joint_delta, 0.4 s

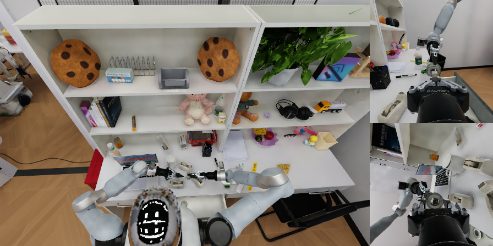R joints -145 -29 55 95 128 -17 -55, 381 -134 168, 13 96 -24, 15 -26 -95, 49. L joints 27 -49 34 -91 -42 -1 52, 384 -88 159, -12 -96 -26, -99 12 0, 3. Camera -108 -64 1288, 65 -4 -75, -4 -100 2

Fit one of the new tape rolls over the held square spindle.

R465483511484507520475458 L500500500500500500499497
